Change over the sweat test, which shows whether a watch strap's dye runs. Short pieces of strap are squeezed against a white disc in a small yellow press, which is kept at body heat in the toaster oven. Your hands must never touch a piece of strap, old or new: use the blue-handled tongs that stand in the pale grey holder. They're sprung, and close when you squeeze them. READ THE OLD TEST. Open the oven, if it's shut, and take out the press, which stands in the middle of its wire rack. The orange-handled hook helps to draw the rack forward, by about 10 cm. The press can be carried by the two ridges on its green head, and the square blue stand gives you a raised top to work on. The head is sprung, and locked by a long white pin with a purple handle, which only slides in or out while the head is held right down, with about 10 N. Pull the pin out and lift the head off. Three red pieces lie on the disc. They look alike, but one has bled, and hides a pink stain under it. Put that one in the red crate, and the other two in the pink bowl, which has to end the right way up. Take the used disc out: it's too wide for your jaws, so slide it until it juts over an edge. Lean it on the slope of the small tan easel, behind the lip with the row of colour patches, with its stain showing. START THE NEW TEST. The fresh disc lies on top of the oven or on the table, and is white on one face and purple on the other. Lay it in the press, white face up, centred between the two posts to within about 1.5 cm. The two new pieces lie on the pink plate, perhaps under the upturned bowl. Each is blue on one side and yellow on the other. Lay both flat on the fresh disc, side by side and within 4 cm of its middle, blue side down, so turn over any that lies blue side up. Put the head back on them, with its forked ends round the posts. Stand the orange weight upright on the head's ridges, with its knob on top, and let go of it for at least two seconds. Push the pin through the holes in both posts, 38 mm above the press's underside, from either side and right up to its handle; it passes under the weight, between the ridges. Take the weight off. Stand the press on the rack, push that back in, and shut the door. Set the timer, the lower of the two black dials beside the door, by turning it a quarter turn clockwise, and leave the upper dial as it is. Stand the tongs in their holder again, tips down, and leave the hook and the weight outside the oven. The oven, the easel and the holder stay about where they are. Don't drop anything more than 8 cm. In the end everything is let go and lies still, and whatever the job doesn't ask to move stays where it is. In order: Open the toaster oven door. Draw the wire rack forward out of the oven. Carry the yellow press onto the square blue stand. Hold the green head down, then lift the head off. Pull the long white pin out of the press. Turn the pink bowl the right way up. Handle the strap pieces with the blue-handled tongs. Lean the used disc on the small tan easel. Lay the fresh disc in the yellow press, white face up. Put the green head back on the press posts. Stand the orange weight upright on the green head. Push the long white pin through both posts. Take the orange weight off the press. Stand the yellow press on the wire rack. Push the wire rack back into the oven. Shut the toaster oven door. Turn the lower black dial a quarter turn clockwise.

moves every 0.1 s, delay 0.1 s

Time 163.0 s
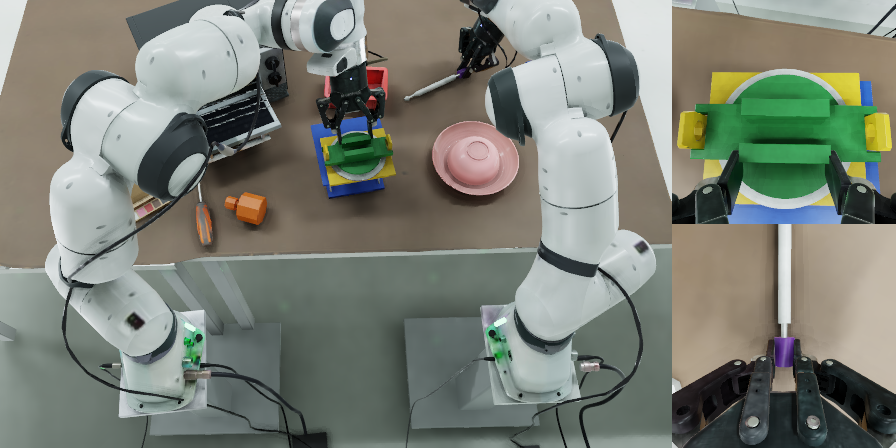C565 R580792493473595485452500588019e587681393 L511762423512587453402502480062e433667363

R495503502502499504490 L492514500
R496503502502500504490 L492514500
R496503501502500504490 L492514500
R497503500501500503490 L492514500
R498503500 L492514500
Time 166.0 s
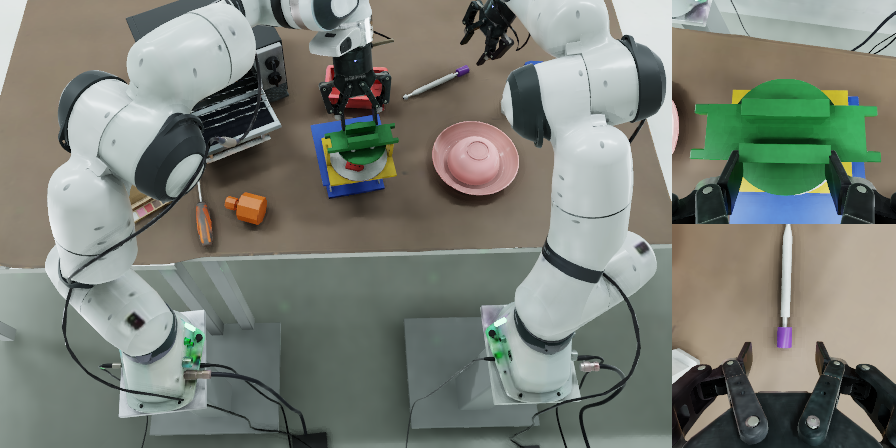C565 R581774492472596491449493586064e592672384 L513750422511587452402502481062e432667363

R501466457499500493500 L488485505501496503490
R503469454500500493500 L483479509502493504490
R504470450501500492500 L477474512503491504490
R503474457502500494500 L479476510503492503490
R502477454502500494500 L473478511503490503490
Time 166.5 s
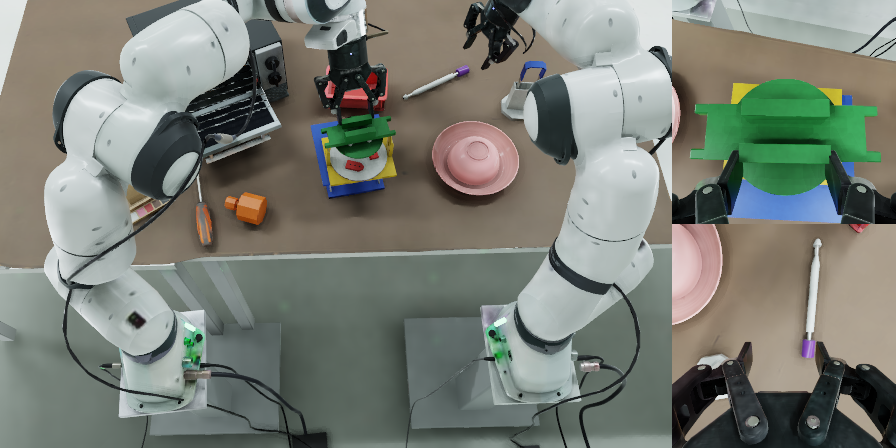C565 R580765480478597491447496584064e595664372 L510746425513587453403501475062e430666362

R503479451502500494500 L468481511503488504490
R504481447502501493500 L461482513503485504490
R503483454502501494500 L465486509503488504490
R501485453503501495500 L462487505503487503490
R501488451503500494500 L461489501504486503490
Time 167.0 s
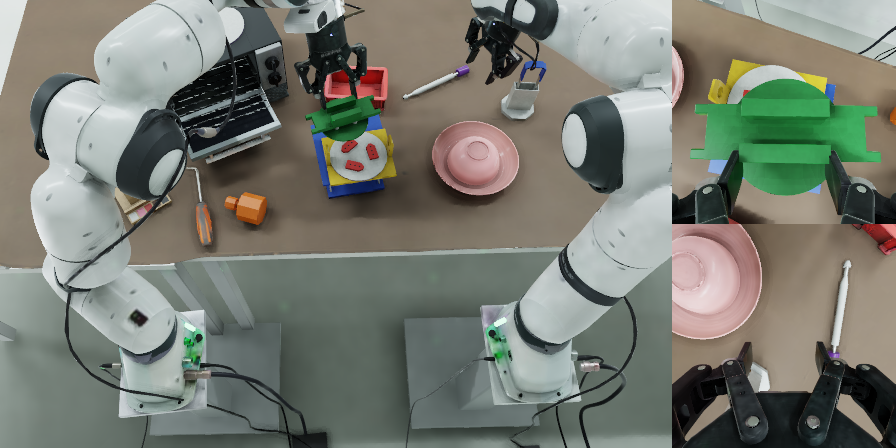C565 R580760464484598492445498583064e605657356 L500739431518588457408500460062e424663359

R501490447504500493500 L458490500504484503490
R501491455504500494500 L463492499504487503490
R501494454504500495500 L462494494504486502490
R503497453504500495500 L461497490504485502490
R504501450504500493500 L459500487504483502490
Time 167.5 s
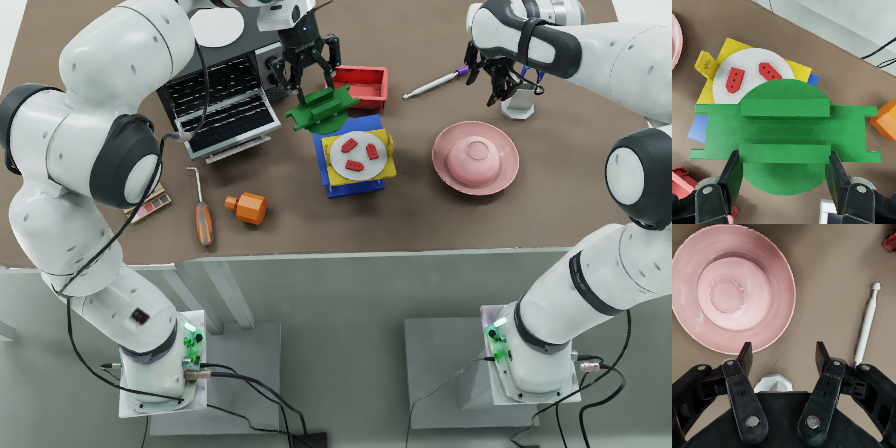C565 R579760450489599494442499582064e613654343 L490737432523589461415499447062e418659353

R504500459504501494500 L464500486504486502490
R505506461505501494500 L465504481504486502490
R507512463505501494500 L467508476503485502490
R508519462505501493500 L466513473503483502490
R508514470504501494500 L471511476503486501490
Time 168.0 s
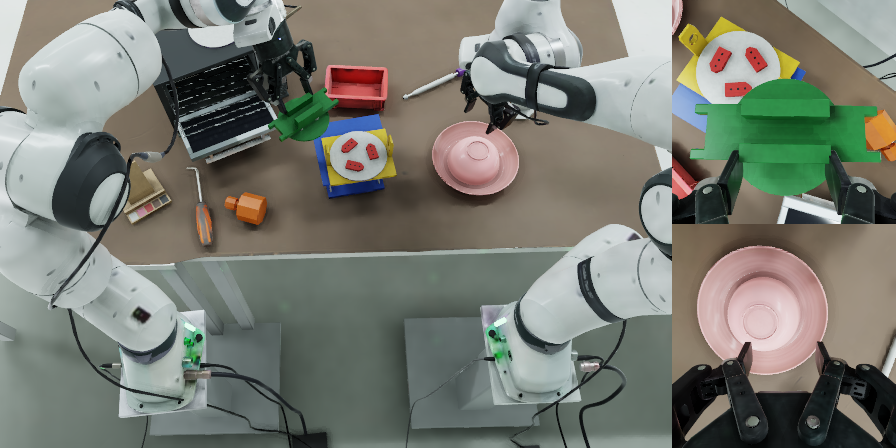C565 R578765435495600496440500580064e620655333 L480738427528590467426499432062e410656342

R508512480504502496500 L474515472503485500490
R509510490504502497500 L477519467503482500490
R510509497504503497500 L480520467503482499490
R510511499503503497500 L485524463502481498490
R509513501503503497500 L490525461502479497490
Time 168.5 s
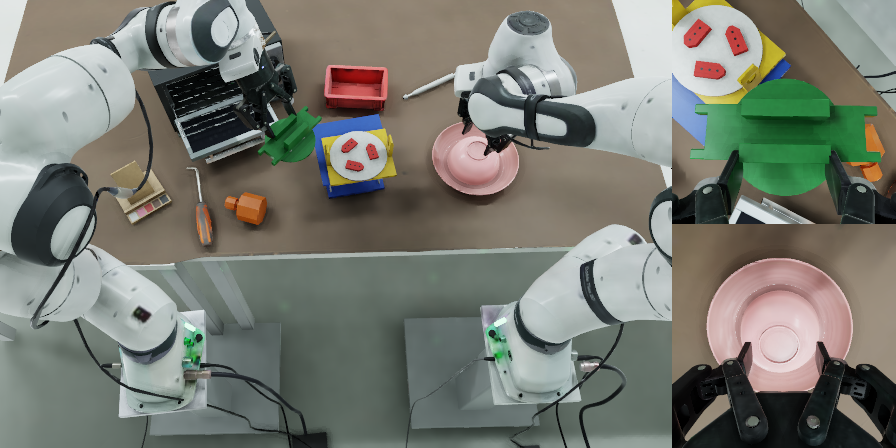C565 R577773427497600498439500579064e622655330 L473747417533591475442498419062e402655329

R509513503502503497500 L493524463502480497490
R510515504502503496500 L496526463502480496490
R510518506502503496500 L498528464501479496490
R510518507501503496500 L499526467501480496490
R510513507501503496500 L501528468501480496490
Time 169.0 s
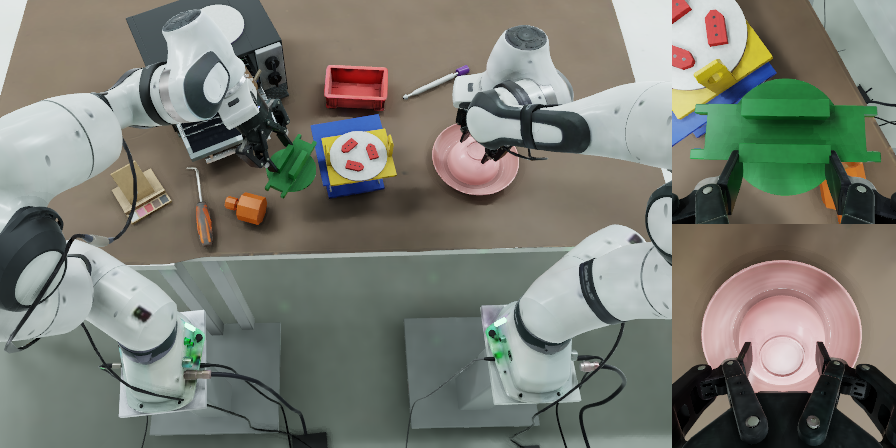C565 R577779426497600499439499579064e621655331 L473759405540590483462499407062e396656317

R510506507501503496500 L504528469501479496490
R510501507501503497500 L505525471501481496490
R509498507501503497500 L506529473501483496490
R509497507502503497500 L506529477501485496490
R509497507502502497500 L504522483501489496490
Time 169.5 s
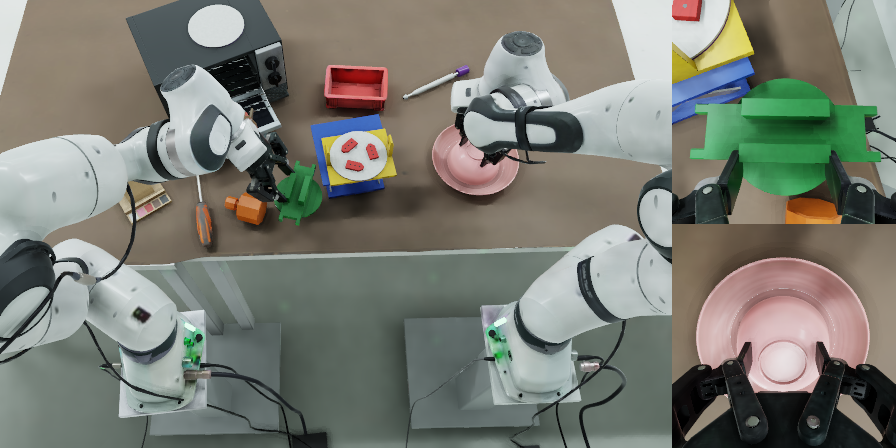C565 R578781426498600498439500580064e619655333 L476771397545589490482499402062e394657312

R508497507501502498500 L502521489501493497490
R505497505 L501519495501496498490
R503497504 L502516499
R500497503 L502517501
R499498501 L502516502
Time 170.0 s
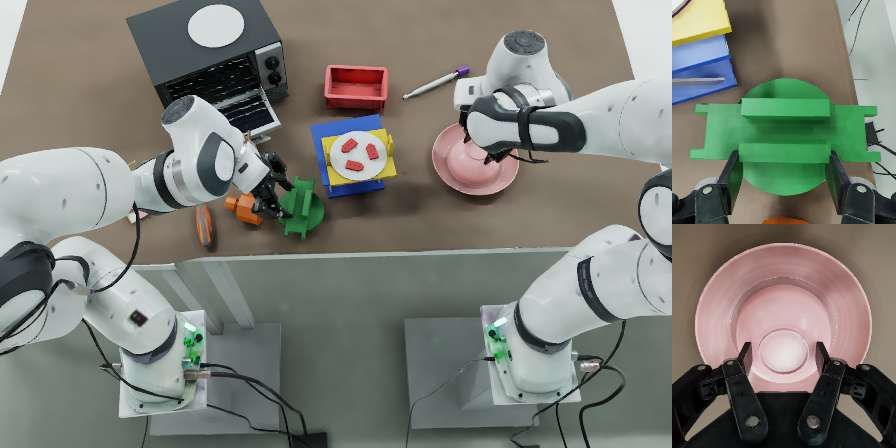C565 R580781428499600500441499581064e620655333 L476779393547588494489499401062e394657314

L502515502
L502513501
R499500498 L502511501
R499500498 L502510501
L502509502
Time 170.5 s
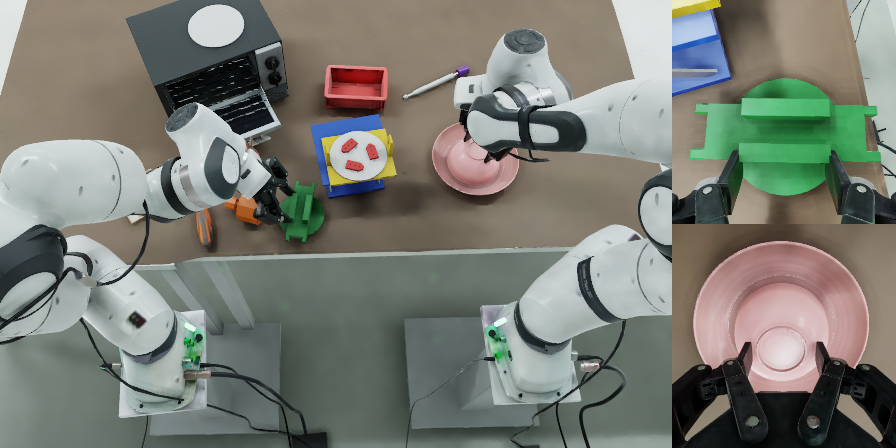C565 R580781429499600500441499581064e620655333 L476784393547588494490499401062e397655319

L502509502e509498508
L502506502e507499505
L502503502
L501502502
L500502503
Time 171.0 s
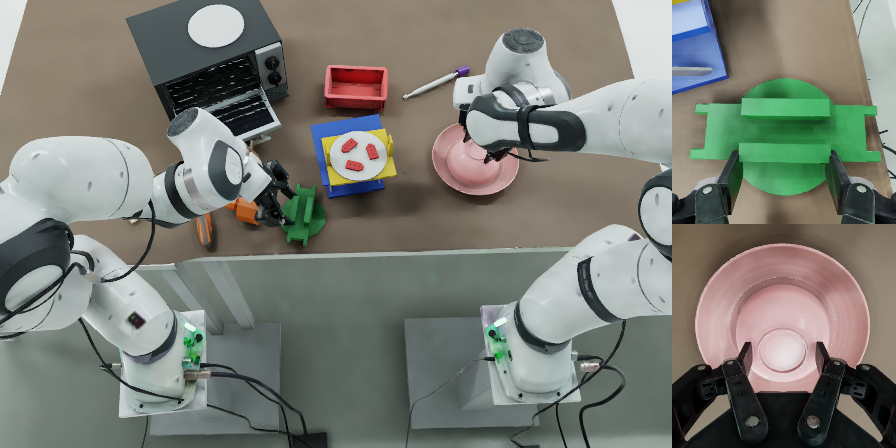C565 R580781428499600500441500581064e620655333 L477787393548588494489499401062e399655321

L500502503
L500502503
L500502503
L499501503
L499501502
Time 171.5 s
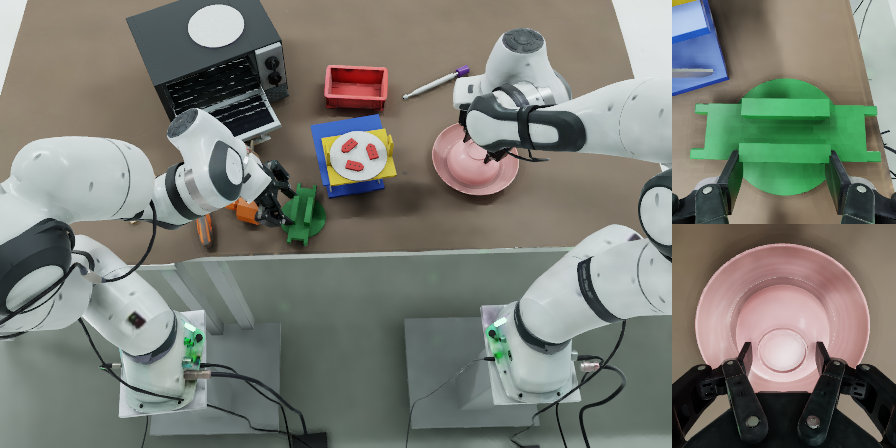C565 R580781428499600500441500581064e620655333 L477787393548587495489500401062e399655321

L499501502
L499501502
hold
hold
hold
hold
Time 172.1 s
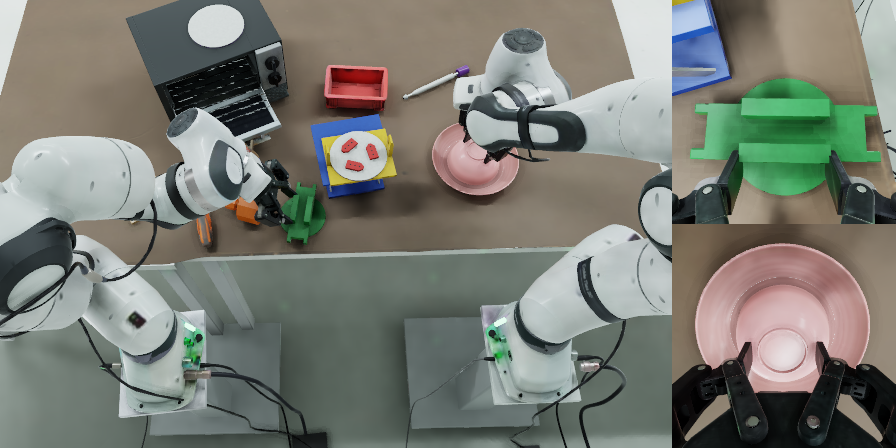C565 R580781428499600500441500581064e620655333 L477787394548587495489500401062e399655321

hold
R500501500500500500460 L500501500500500500514
R500501500500500500460 L500501500500500500514
R500501500500500500460 L500501500500500500514
R500501499501500500460 L500500499500500500508
R500504496500500500460 L502498499
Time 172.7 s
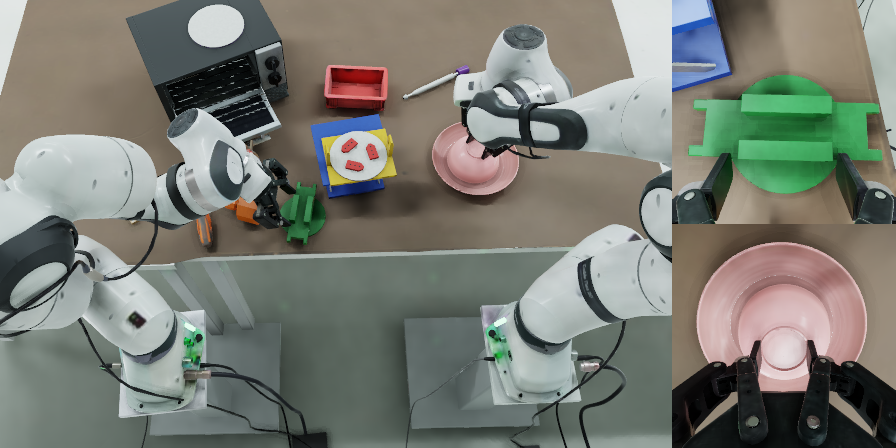C565 R580779429500600499441501581046e620655333 L476788394547588495490500401076e400655322

R500502497501500500460 L503495499
R500502497501500500460 L503495499
R500502497 L502495499
R500502497 L502496498
R500502497 L501497498
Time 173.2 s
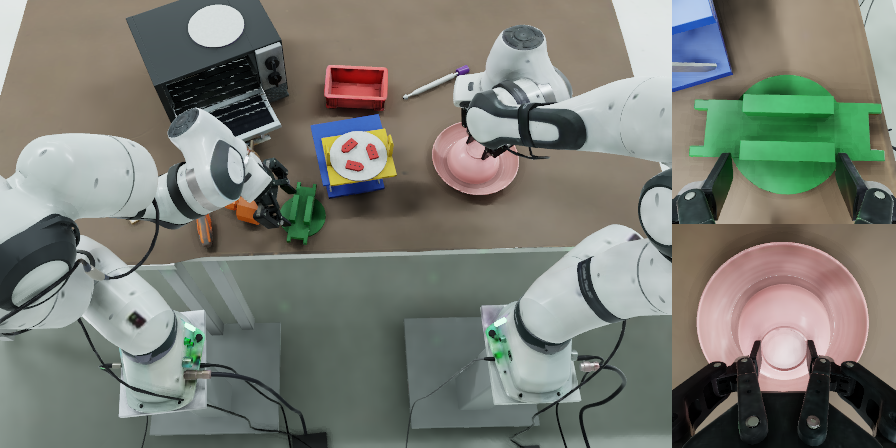C565 R580780429500600499441501581046e620655333 L476788394548588495490500401076e400655322

R500502497 L501497497
R500502497 L501497497
R500502497 L500497497
R500502497 L500498497
R500502497 L500498497
R500502497 L500499496
R500502497 L499500497
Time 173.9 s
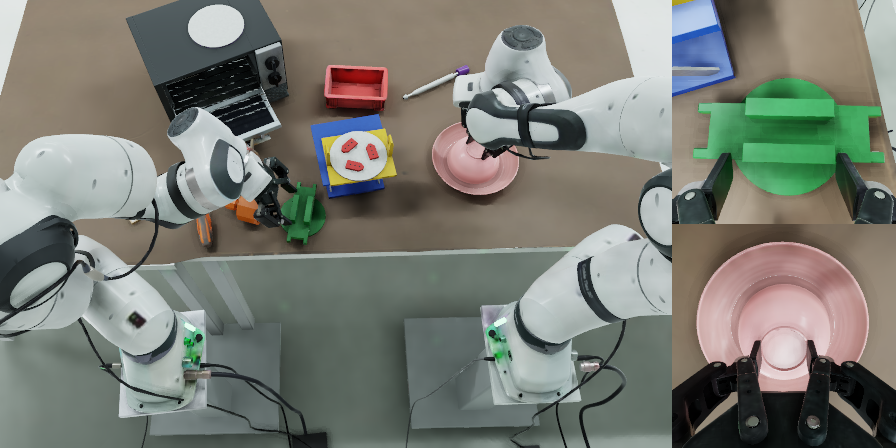C565 R580780429500600499441501581046e620655333 L477787394548587495489501401076e399655321

R500491497 L492488498
R500479497 L485476500
R500468497 L483462510499499496460
R500458497 L483451521499498492460
R500451500501500502490 L490448533498498485460
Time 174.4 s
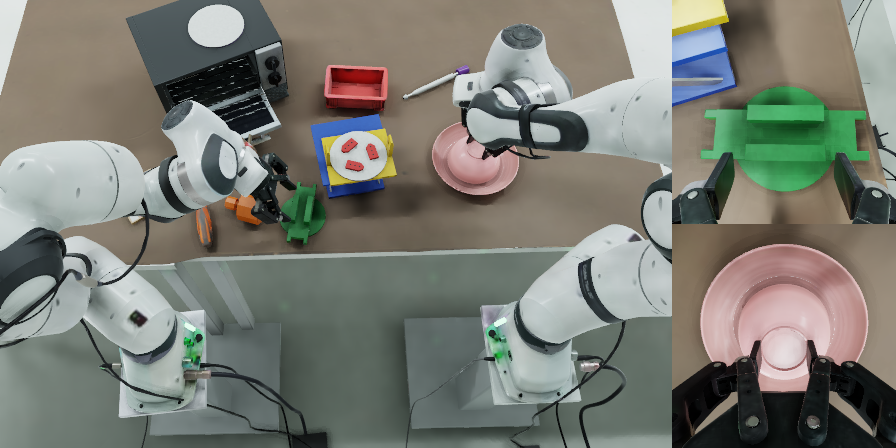C565 R580776428501600499441501581046e621655331 L476778395553585494489500401058e395656316

R500448503501500504490 L499448543498498481472
R499442511500503510490 L506451550498499478487
R497437518498505516490 L511455555497499476500
R493436524497506523490 L514458557496499476500
R489436528496506527490 L516462559496499477500
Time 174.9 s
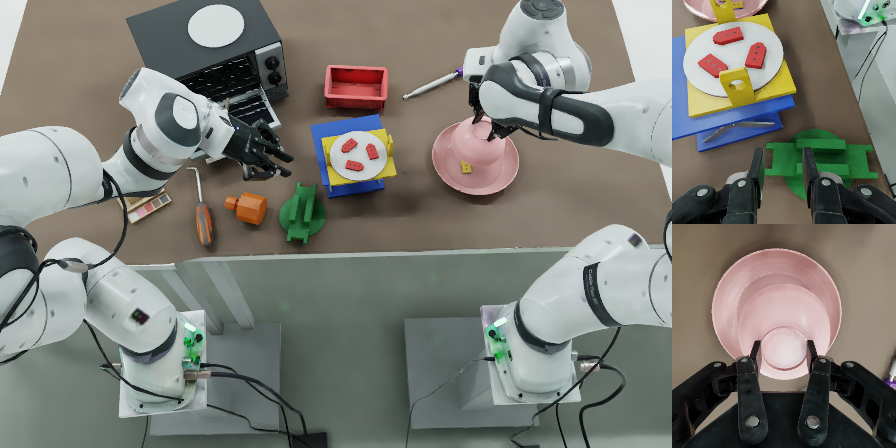C565 R580759432491600500446495584046e626657326 L477756408577563494491502400030e389657315

R484438529495505529490 L517466561496500478500
R479439529495504529490 L518468562496500478500
R474441530495504529490 L517470564496500479500
R471443532495503528490 L516471565496499479500
R467445533494503528490 L516472565496499479500
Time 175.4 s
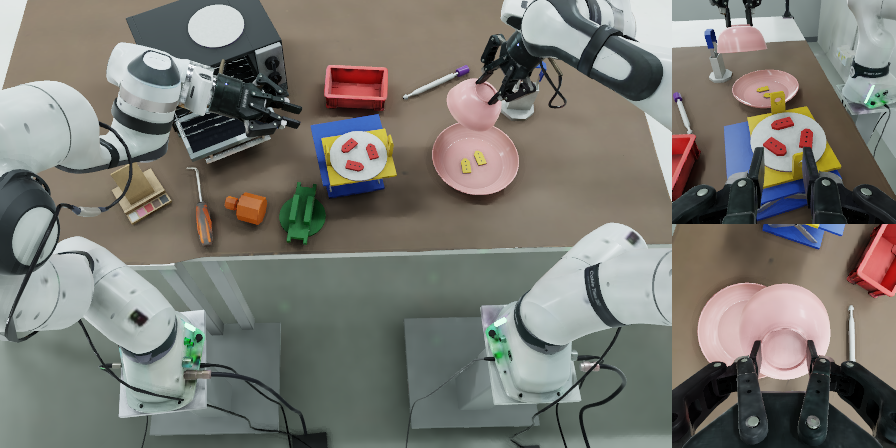C565 R575740442459591497460485590046e629657329 L484735425595532493492502400030e394655329

R464447534494503527490 L516474564496499479500
R460449534494502527490 L515475563496500480500
R457451533495502527490 L516477563496500480500
R454455529495502526490 L511493549497500488500
R453458525496502526490 L507509535499500496500
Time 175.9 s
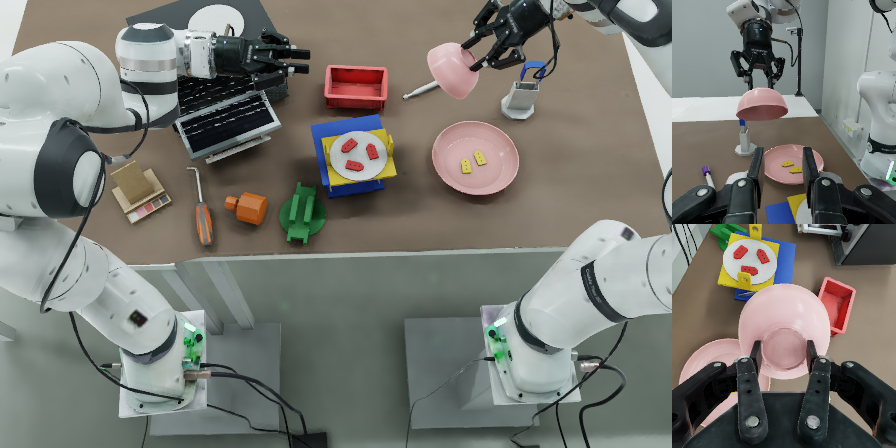C565 R564726449435576493472485595046e627656336 L488718441600501493493501400030e402656343

R462466519498500520490 L503519522
R460470514498500521490 L499518515499500503500
R456470511498501522490 L498517512499499504500
R462473509499500520490 L497517512499499504500
R460477503498500521490 L498517510499500504500
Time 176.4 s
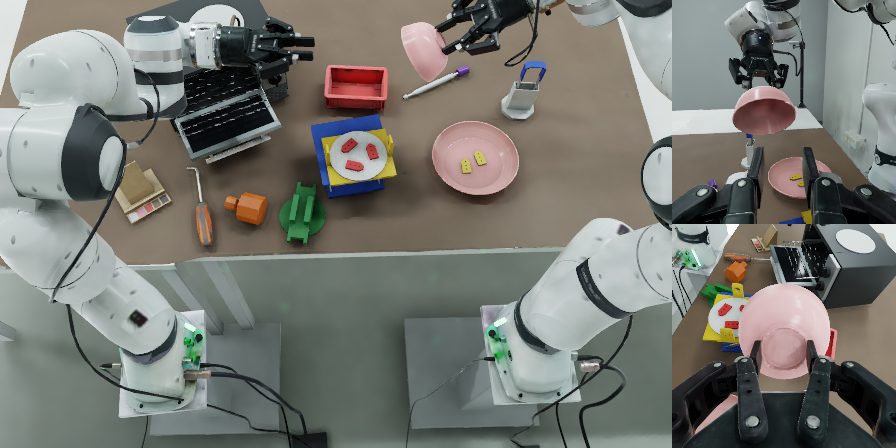C565 R548719453418557490481488597046e623655343 L489718446600497493493501400030e407657350

R457480498497501523490 L500515508499500503500
R463483497499501521490 L501511505
R463489491498501522490 L502505501
R462491487498502524490 L501500499
R469491489499502521490 L500497497
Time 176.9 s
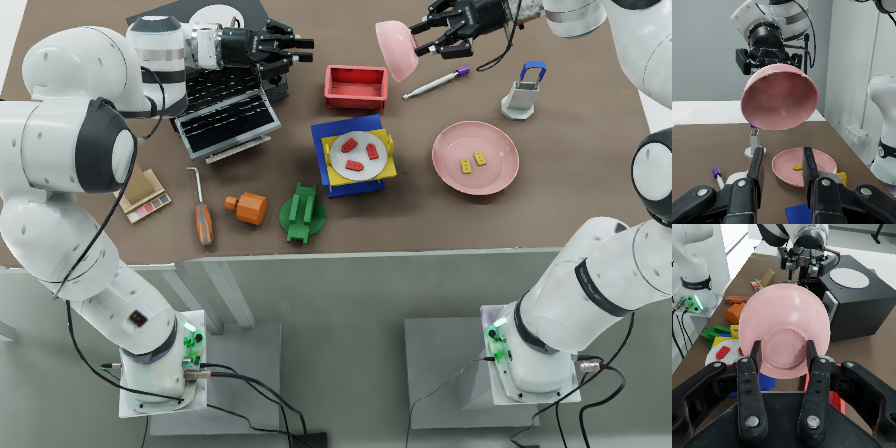C565 R536717449409540488484493598046e620655345 L490722449600500494494500400030e409658352

R471494485499502521490 L498497497
R474493484499503521490 L498498496
R476493484499503521490 L498498496
R484490489501503517490 L498498496
R488487491501503516490 L499499496
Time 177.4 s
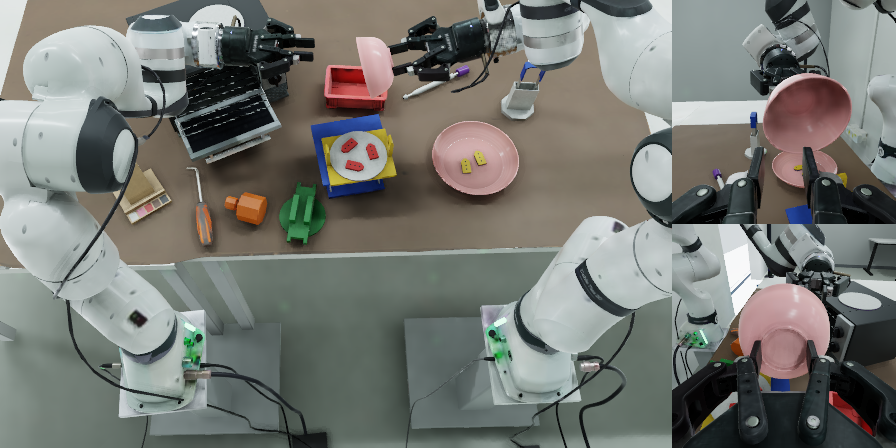C565 R525723440403522486486500599046e620655345 L490722449600500493493500400030e409658352

R491484493502503516490 L499499496
R492483493502503516490 L499499497
R493483494502503515490 L499499497
R494483496502503514490 L499499497
R494482497503503513490 L499499498
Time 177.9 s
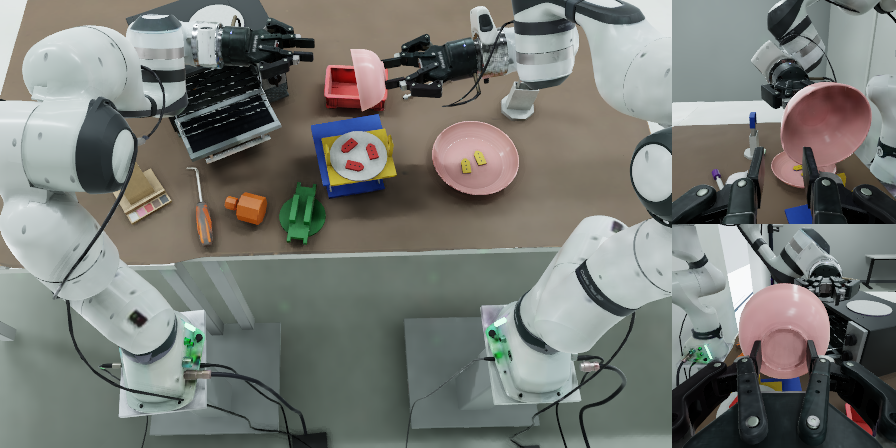C565 R523725435402513486486503599046e620655345 L490721449600500493493500400030e409658352

R495482498503503513490 L499500498
R495482499503503513490
R496482500504504512490
R497481504504504511490
R498480506505504510490
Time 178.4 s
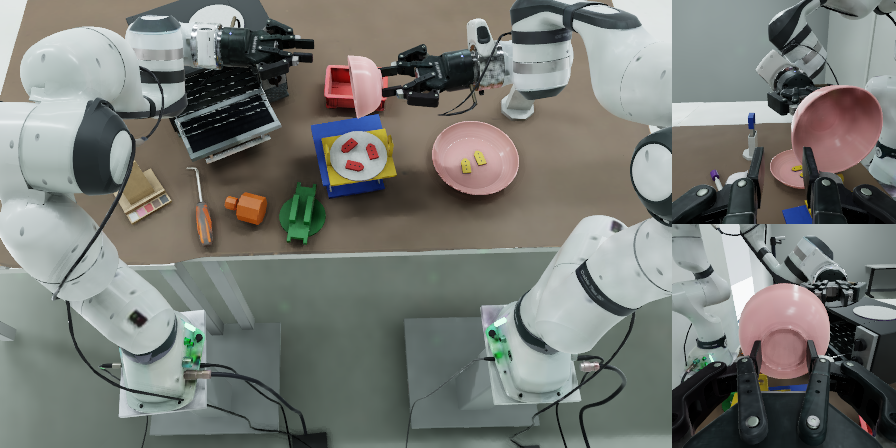C565 R521726432401507486486505599046e620655346 L489721448600500493493500400030e409658352

R499479508505503509490
R499479509505503509490
R499479509505504508490
R499480510505504508490
R499483508504503506490
